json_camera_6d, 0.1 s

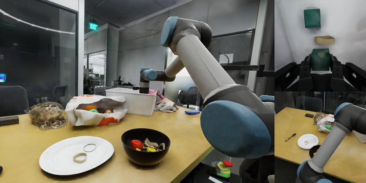R 47 121 1046, -5 99 11, 39 -8 92, 35. Camera 281, 6 -99 -11
{"arm": {"position": [0.047, 0.121, 1.046], "rotation": [-0.918, -0.093, 0.386, 0.394, -0.079, 0.916], "gripper": 0.035}}

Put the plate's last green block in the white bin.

{"arm": {"position": [0.047, 0.131, 1.047], "rotation": [-0.917, -0.093, 0.387, 0.395, -0.079, 0.915], "gripper": 0.057}}
